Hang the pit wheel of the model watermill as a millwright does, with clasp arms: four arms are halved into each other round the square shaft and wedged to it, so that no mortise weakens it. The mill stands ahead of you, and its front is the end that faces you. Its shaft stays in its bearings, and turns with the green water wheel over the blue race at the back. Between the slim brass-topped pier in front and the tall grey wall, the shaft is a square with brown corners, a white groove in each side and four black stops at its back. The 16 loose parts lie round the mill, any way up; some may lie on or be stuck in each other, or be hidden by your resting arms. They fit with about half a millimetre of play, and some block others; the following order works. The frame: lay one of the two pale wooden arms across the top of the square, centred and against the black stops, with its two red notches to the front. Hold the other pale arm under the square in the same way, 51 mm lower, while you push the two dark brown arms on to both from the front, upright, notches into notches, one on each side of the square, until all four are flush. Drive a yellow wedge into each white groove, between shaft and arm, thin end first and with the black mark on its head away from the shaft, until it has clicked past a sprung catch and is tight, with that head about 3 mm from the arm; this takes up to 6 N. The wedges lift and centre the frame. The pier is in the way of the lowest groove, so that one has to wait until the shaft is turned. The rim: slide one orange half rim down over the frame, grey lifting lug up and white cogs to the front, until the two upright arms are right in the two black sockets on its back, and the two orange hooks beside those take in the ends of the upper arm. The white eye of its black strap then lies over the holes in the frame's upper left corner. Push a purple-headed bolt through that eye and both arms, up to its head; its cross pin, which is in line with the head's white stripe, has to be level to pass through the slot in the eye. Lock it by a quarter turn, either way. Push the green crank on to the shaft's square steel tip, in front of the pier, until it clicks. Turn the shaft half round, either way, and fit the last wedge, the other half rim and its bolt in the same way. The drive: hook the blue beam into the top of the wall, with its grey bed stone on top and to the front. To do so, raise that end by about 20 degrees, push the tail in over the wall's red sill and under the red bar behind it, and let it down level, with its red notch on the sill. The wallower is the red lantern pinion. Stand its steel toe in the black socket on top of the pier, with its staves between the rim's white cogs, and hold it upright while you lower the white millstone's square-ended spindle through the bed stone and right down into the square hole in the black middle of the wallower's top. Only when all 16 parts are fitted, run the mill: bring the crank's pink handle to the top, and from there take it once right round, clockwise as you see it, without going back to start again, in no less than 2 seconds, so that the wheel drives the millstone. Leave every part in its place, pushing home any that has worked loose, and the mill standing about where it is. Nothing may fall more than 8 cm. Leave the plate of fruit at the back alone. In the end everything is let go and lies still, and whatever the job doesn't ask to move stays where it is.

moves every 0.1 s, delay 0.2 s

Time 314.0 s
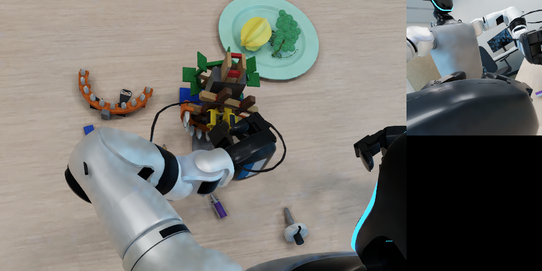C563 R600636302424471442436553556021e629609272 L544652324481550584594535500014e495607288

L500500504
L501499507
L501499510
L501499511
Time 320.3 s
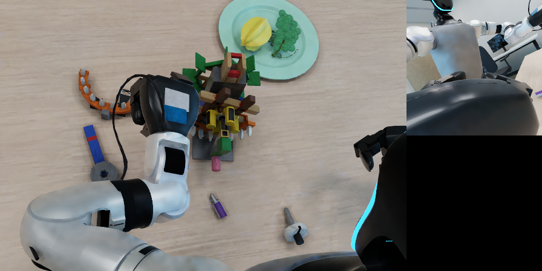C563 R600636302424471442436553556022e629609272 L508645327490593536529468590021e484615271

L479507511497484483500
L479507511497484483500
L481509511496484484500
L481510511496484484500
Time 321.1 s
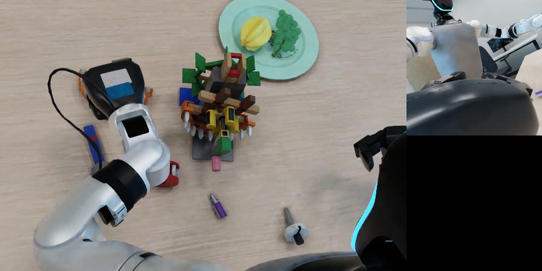C563 R600636302424471442437553556022e629609272 L494653334515595528478475594021e487621269

L494508505499491491500
L494510505498491491500
L495504504499494495500
L498503504499495496500
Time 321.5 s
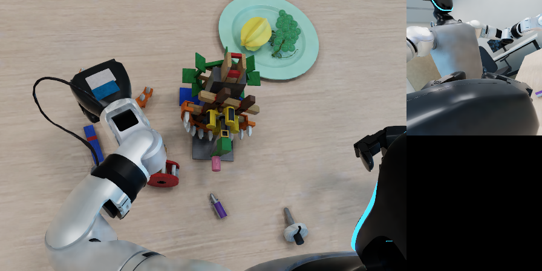C563 R600636302424471442437553556022e629609272 L492657335523593528464482592021e489623270

L499504504499495495500
L499506504499494494500
L498506503499494494500
L499505504499495494500
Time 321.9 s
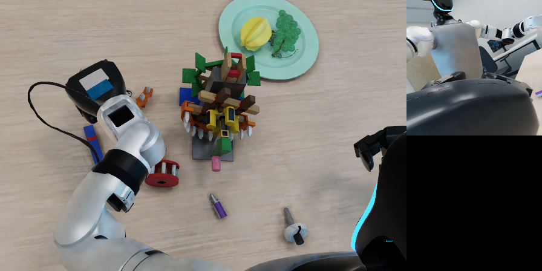C563 R600636302424471442437553556022e629609272 L491659336527592528456486589021e491624271

L499502503500497497500
L501500502
L502498502
L502498502
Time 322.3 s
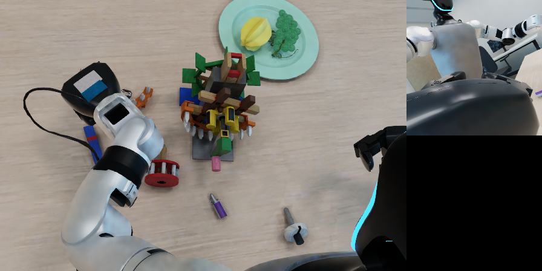C563 R600636302424471442437553556022e629609272 L490661336530591528451490586021e492624272

L502498501
L502498501
L502498501
hold
hold
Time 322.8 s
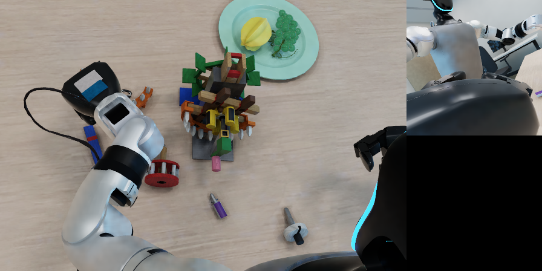C563 R600636302424471442437553556022e629609272 L490661336531591529451489586021e492624272

hold
hold
hold
hold
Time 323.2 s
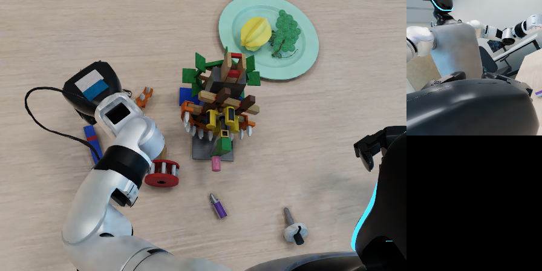C563 R600636302424471442437553556022e629609272 L491661337530591529452489587021e493625273

L501507503499495495500
L502514505497489489500
L502519505496487487500
L501520504496488489500
L503519503498493494500
L503516503499497497500
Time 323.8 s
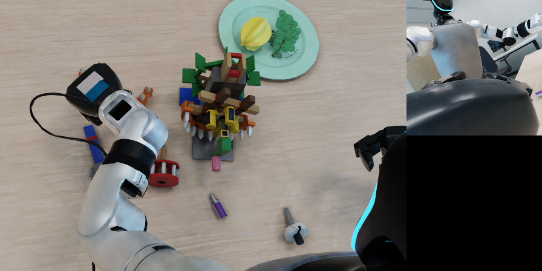C563 R600636302424471442437553556022e629609272 L492665339537588531441497580021e497625276

L503513503
L504511503
L504510502
L504509502
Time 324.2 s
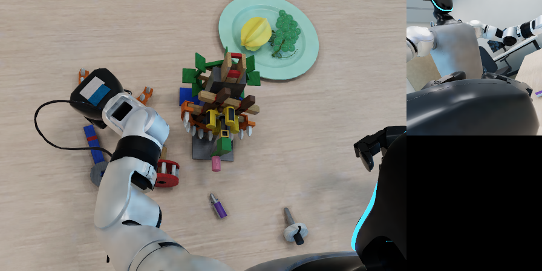C563 R600636302424471442437553556022e629609272 L494670340538587531439499579021e502626278

L503506501
L503506501
L503506501
L503506501
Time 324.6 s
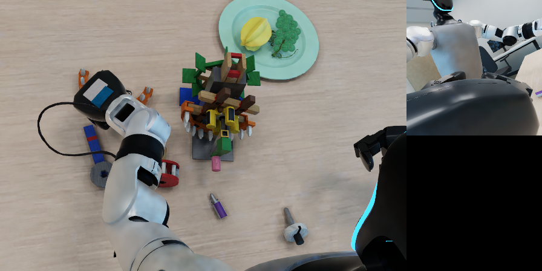C563 R600636302424471442437553556022e629609272 L494672341538587531438499579021e503626279

L503504500
L502502500
L502501500
L502501500499500499481
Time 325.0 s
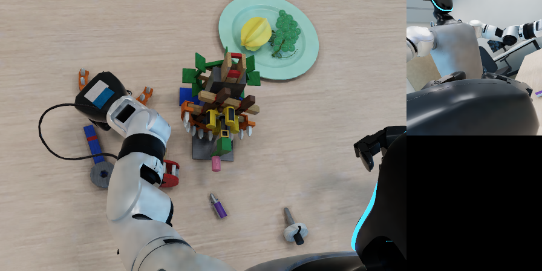C563 R600636302424471442437553556022e629609272 L495673341538587531438499579021e504625280

L502501500499500499481
L502501500499500499489
L502502499
L502502499
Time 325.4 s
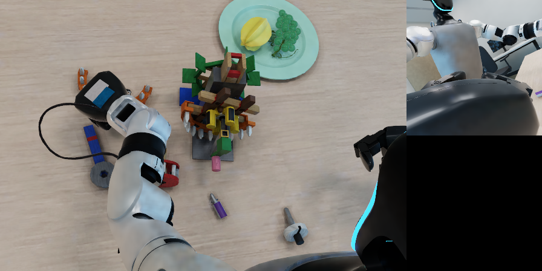C563 R600636302424471442437553556022e629609272 L495673341538587531438499578007e504625280

L502501499
L501501499
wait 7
L500488499
L500476500
L499469499501506503496
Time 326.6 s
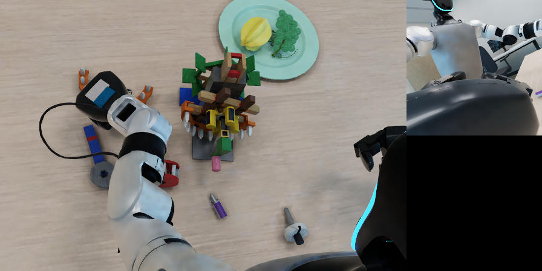C563 R600636302424471442437553556022e629609272 L496672340540587529439502579007e502625279

L499468500501512505496
L500471497501518507496
L503473495501520507496
L504474492501522508496
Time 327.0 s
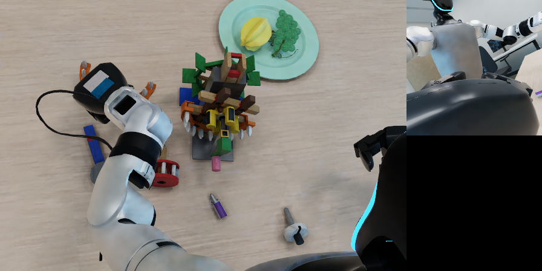C563 R600636302424471442437553556022e629609272 L496664339541588523448501586007e497624277

L506472491501522507496
L507472490501522507496
L508472489501522507496
L508473488501522507496
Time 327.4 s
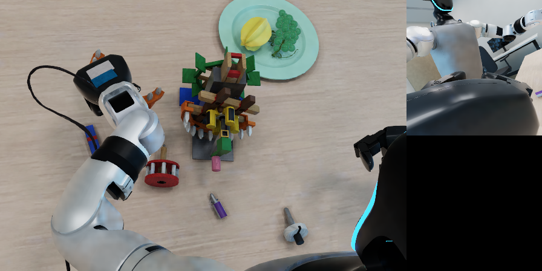C563 R600636302424471442437553556022e629609272 L498655334538592508476501597007e487618273

L509473487501522506496
L509473487502522506496
L510473486502522506496
L511474486502522507496
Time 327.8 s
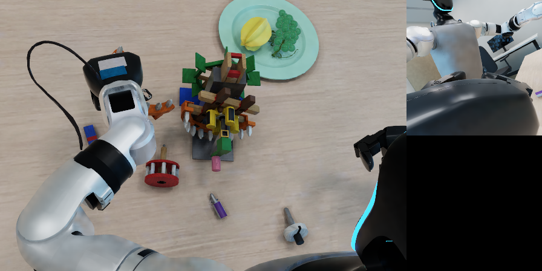C563 R600636302424471442437553556022e629609272 L501647329532595496503503600007e481611269

L512474486502521506497
L512475486502521506497
L513474487503521506497
L514474487503522506497
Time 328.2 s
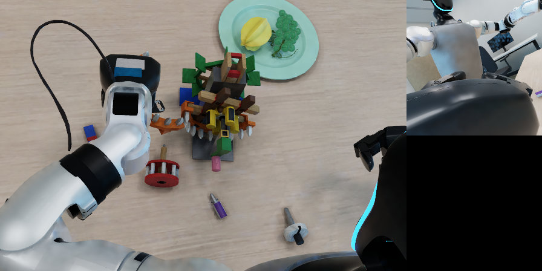C563 R600636302424471442437553556022e629609272 L505642322524596486526507596007e477606266

L514475487503522505497
L514476487502522505497
L515476488502521505497
Re501495503 L510481495503514503497
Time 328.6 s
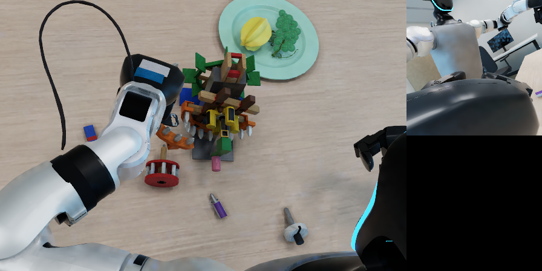C563 R600636302424471442437553556022e629609272 L510636316513597478550512585007e475600265

Re501495503 L508484496503512503497
L507485496503511502497
L508484496504512503497
L505487499504508501497
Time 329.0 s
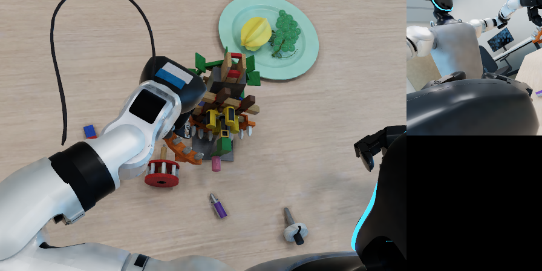C563 R600636302424471442436553556022e629608272 L515632312504597475565516574007e475597265

L504487501504507501497
L503488501504506501497
L504488501504506501497
L504488500504506501497
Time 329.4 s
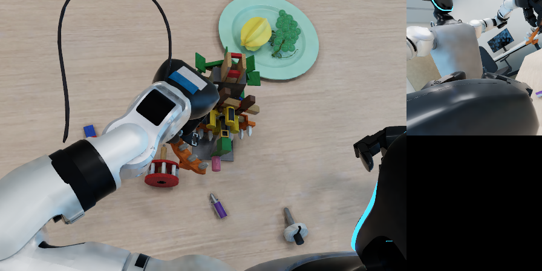C563 R600636301424470442436553556022e629608272 L517630310499597474572518567007e475596265

L504488501504506501497
L504488501503506501497
L503490503503503500497
L501492504504501499497
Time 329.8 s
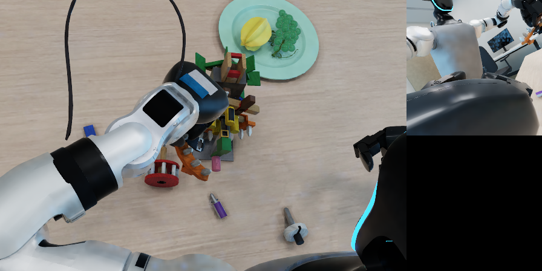C563 R600636302424471442436553556022e629608272 L519629308494596474577521560007e475595265

L500493505504500499497
L499493506504499499497
L499493506504499499497
L499493506504499499497
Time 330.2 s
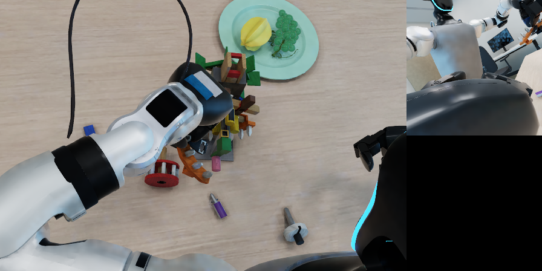C563 R600636302424471442436553556022e629608272 L520629307493596474578521558007e475595265

L499494506503499499497
L499496504
L500498502
hold
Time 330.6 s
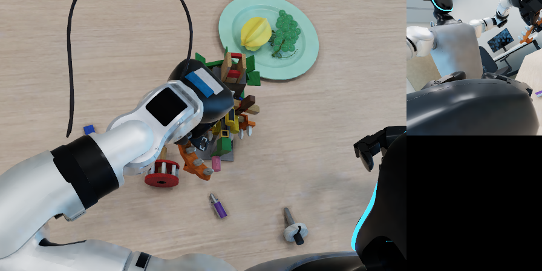C563 R600636302424471442436553556022e629608272 L519627308494597477578519559007e475595265

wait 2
L506496495500508502497
L512493489499515504497
L516493484498521506497
L517495482496522507497
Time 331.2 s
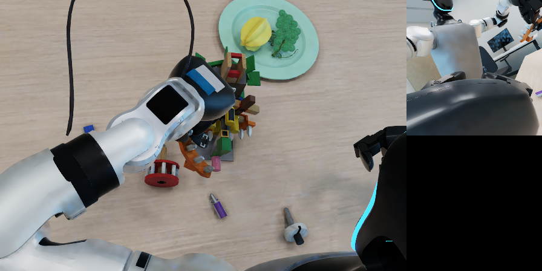C563 R600636302424471442436553556022e629608272 L521625308491597479582520554007e476595267

R497500501507498501496 L516496482496523507497
R494499501515496503500 L516497483496523507497
R487497502520494504500 L515499484495522507497
R482496503521494505500 L514499485495522507497
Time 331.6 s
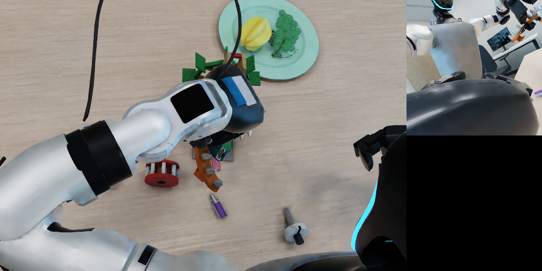C563 R599636302425474439435549559022e629608272 L528622303478596481592527529007e478595272

R475494505522494505500 L513500487495521508497
R471493506522494505500 L513500487496522508497
R467491507522494505500 L513501489496522508497
R466491508522494505500 L511502490496522508497
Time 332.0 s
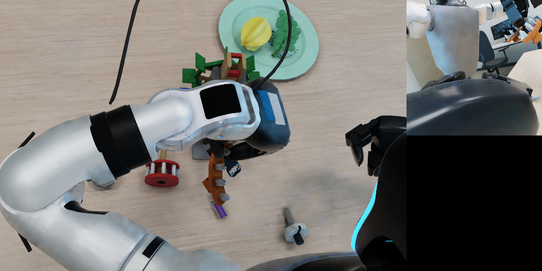C563 R592635303431487429429529564022e629609271 L534620299467593486594534503007e483596278

R464490509522494504500 L511503491496521508497
R463490509523494504500 L510503492496522508497
R464490508522494504500 L510504493496522507497
R464491508522494504500 L509504494496522507497e522506514
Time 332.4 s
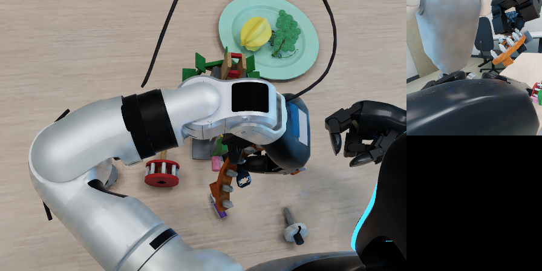C563 R578631306436504423423506564022e627611274 L539620296456589495587542474007e490597286

R466492507522494504500 L509505495496522508497e522506513
R469493505522494503500 L508504497497521507497
R480496502515495502500 L504502499498514505497
R482497500515495502500 L503504498498514505497
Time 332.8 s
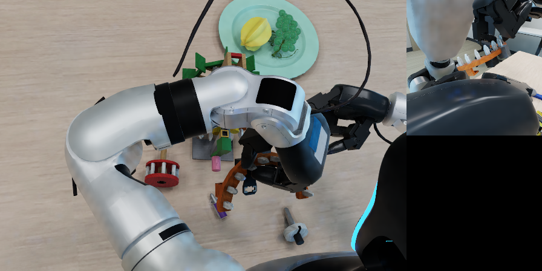C563 R568629308440519422420487558022e623614277 L543621295449586504575546453007e496598290

R481497499515495503500 L504504498498516506497
R482497499515495503500 L504504498498515505497
R486498496514496502500 L502504500498514505497
R488500495514496502500 L502504500498513505497
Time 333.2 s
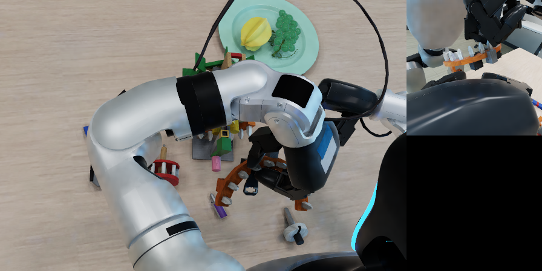C563 R562628308443530424418476552022e621615278 L545622296446584512564549441007e501597293

R488500494513496503500 L503503499498513504497
R490500495511496502500 L502503499498511504497
R493499496507497502500 L502504500498515505497
R496499497504498501500 L502505501497519506497
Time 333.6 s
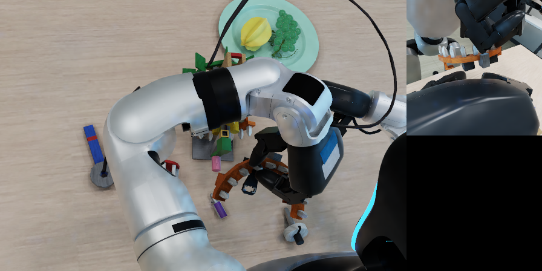C563 R560629307444538426417468546022e621616278 L546623296445582517555551433007e505597294

R496499497 L502506501497522507497
R497499498 L500506502497523507497
R497499498 L499504501498515505497
R497499498 L499502500498507503497
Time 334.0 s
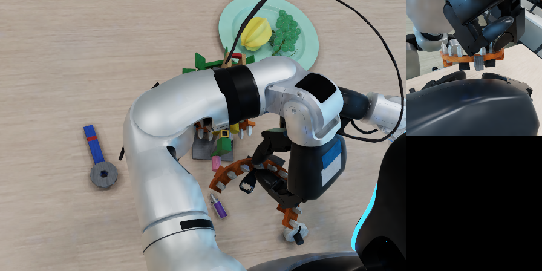C563 R559629307444539427417466545022e620617278 L547625297445579529534552422007e510596296

R498499498 L499501498499502501497
L500500498
hold
hold
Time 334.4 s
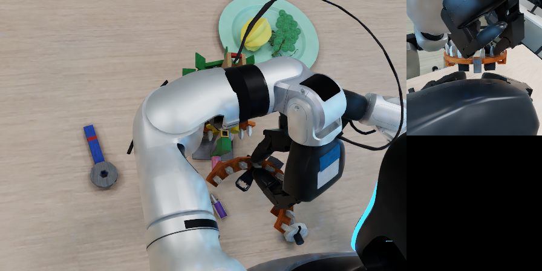C563 R559629306445540426417466544022e620617278 L546625297445578531529552420007e512596296

hold
hold
hold
hold
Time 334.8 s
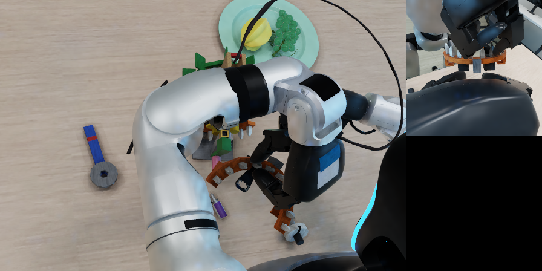C563 R559629306445540427417466544022e620617278 L546625297445578530529552419007e512596296

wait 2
R496502496500499500500
R492505493500498500500
R490506491501498499500
R492507491
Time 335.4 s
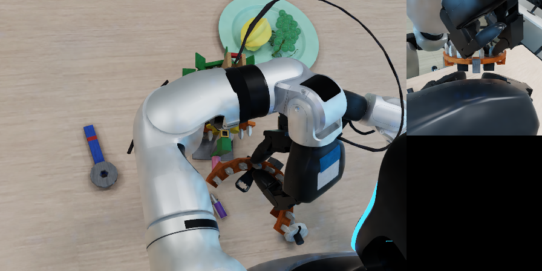C563 R557629305445540426417465543022e620617278 L546625297445578531528552419007e512596296

R493506492500498498500
R494505493
R495504495
R495504495501499499500
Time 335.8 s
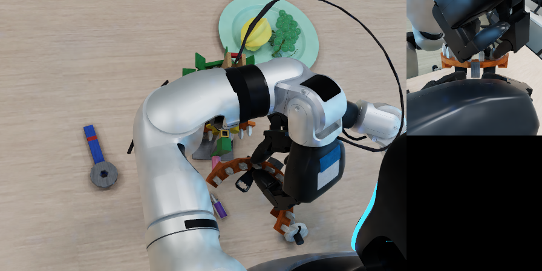C563 R555631303447541426416466541022e620618278 L546625297445578531528552419007e512596296

R495505495
R496504496
R498503497
R499502498
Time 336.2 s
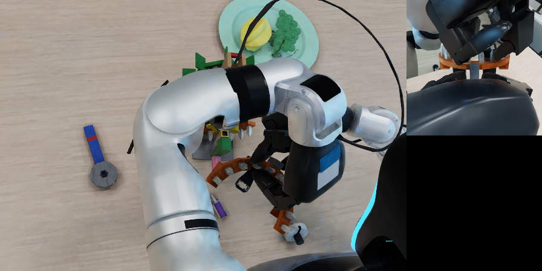C563 R554631301448542426415465540022e619619277 L546625297445578531528552419007e512596296

R499502498
R500502499499499499479
R500502499499499499479
R500501499499499500488
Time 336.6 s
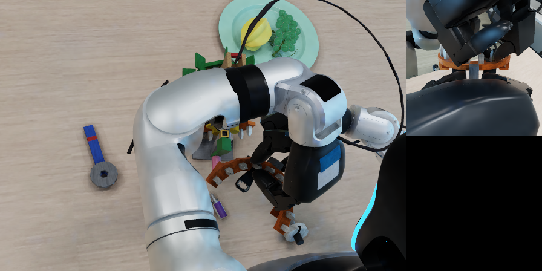C563 R553632301448542426415465540014e619619277 L546625297445578531528552419007e512596296

R500501499500499500491
R500500499500499500491
R500500499500499500491
hold
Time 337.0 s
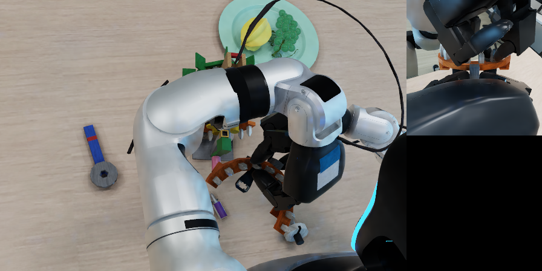C563 R553632301448542426415465540013e619619278 L546625297445578531528552419007e512596296

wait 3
L500500500500500500516
L500500500500500500516
L500500500500500500511
L500500500500500500508
L500500500500500500507
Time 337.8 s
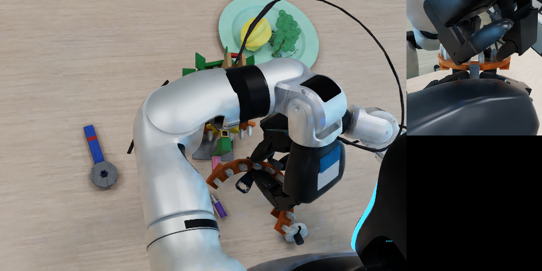C563 R553632301449542425415466539013e619619278 L547625296445578531528551419012e512596296

L500500501500500500506
L500500500500500500505
L500500500500500500505
L504495498
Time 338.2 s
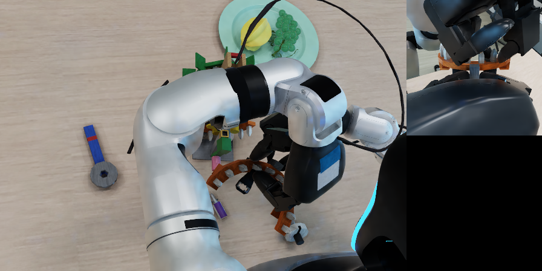C563 R553632301449542425414466539013e619619278 L547625296446578531528551419014e513595296

L507490496
L512482492
L514478489499498501500
L505474485500491504500
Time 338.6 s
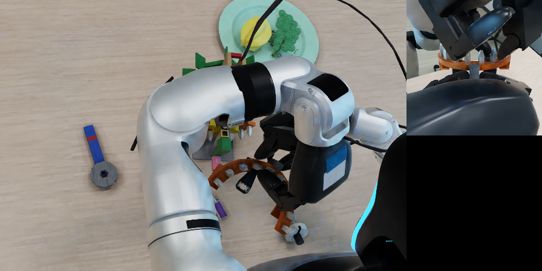C563 R553632301449542425415465539013e619619278 L549622296446578532528553420014e513592296

L492473482501484507500e489467496
L476482484502482506500e472473493
L466492486502484505500
L465498488502487504500
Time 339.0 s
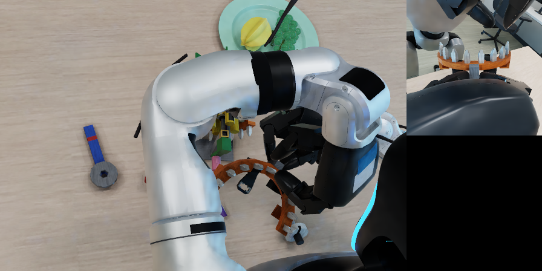C563 R553632301449542425415465539013e619619278 L547612291438573527536558426014e510584295

R502499505504500498490 L464503490502490503500
R503498509509500496490 L463507493503491502500
R504497512513500495490 L461510495503492502500
R504499509510501497490 L476507497502495502500
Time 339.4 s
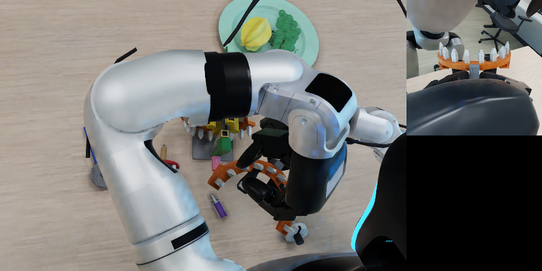C563 R553631302450545426414465537013e619619278 L534611288432570520544561435014e498580290

R503499511510501497490 L476510499502497501500
R502499515512501496490 L471514500503496500500
R502498518514501495490 L462517500504495500500
R502499513510500497490 L476511500503498500500
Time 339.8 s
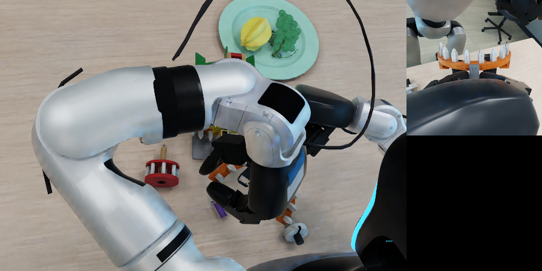C563 R554631305452556433413464533013e619617280 L523615287429569516548564440014e488581283

R501499514510500497490 L477513502502499500500
R500499517512500497490 L473517503502498500500
R499498520514500496490 L464521503502497500500
R500499515510501497491 L476514503
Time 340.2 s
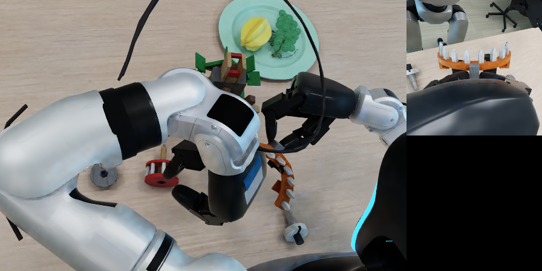C563 R554630310454567442411462526013e617616282 L511620287429568515551566445014e480584274

R500499516510501497491 L477516504502499500500
R500498519511501496491 L474521505502499500500
R499497523514500496491 L466526506502498501500
R500499516509500497491 L477516506503499501500
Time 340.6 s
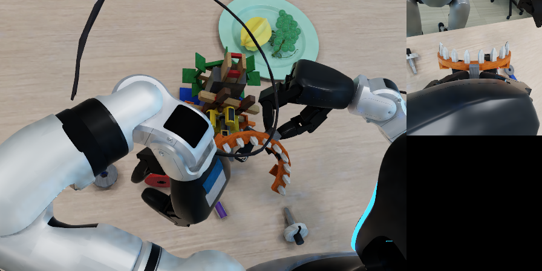C563 R553630315456575450410462522013e615615285 L504626287429569515553566447014e477586268

R500500516509500497491 L478517508503500501500
R499499518511500496491 L476523508501501499500
R499498522514500495491 L469529509
R500500515510500496491 L479516509
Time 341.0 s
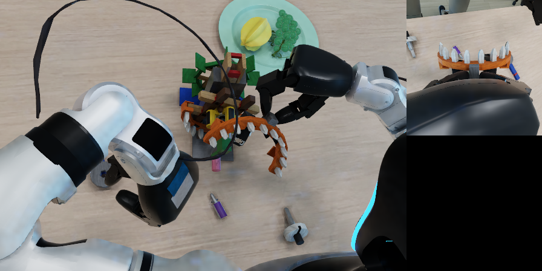C563 R552629322459583461409462516013e612614288 L495635288431571515554565446014e475591264

R500501515509500496491 L482517512502501501500e500516500
R499500516510500497491 L484524511498502499500e502515502
R499499517512500497491 L481530510496502501500
R500500514510501497491 L481524509497501502500
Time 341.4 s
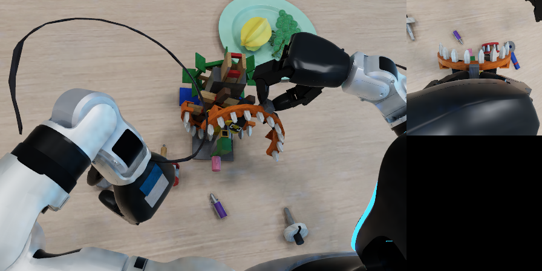C563 R551629327462588472408464511013e610612291 L491643291434574517555562444014e475597263

R500500513510500496491 L488520506494502501500
R499500513510500496491 L493518504491503500500
R499500512510500496491 L497517502490503499500
R499501510508501497491 L496517498490502499500
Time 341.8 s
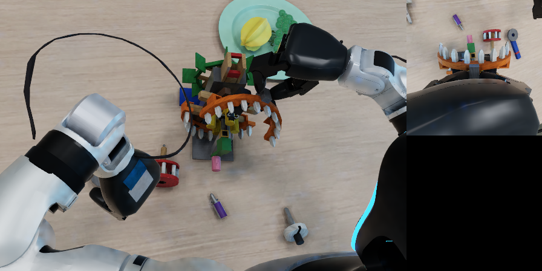C563 R551629331465592481406465508013e608611292 L489648295437576516554558440014e476600266

R499500509507500498491 L497516495491502499500
R499499506505500499491 L495512494494501501500
R499501506507500498491 L494508494496500502500
R498503506510500497491 L495505495497499501500
